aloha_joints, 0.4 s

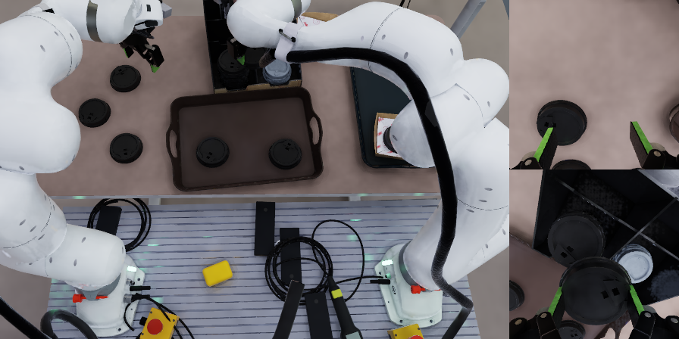R joints 30 21 12 -88 -5 111 4, 529 11 146, 0 0 -100, 63 -78 0, 75. L joints -13 5 3 -121 1 127 26, 552 317 81, -1 1 -100, -56 -83 -1, 87. Camera -174 29 1066, 37 -1 -93, -2 -100 1
[-0.224, 0.087, 0.049, -2.115, 0.014, 2.209, 0.454, 1.00, 0.517, 0.375, 0.213, -1.533, -0.087, 1.930, 0.075, 0.86]

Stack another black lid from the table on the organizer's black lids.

[-0.152, 0.101, 0.105, -2.163, -0.006, 2.274, 0.604, 1.00, 0.532, 0.384, 0.238, -1.551, -0.098, 1.953, 0.015, 0.75]
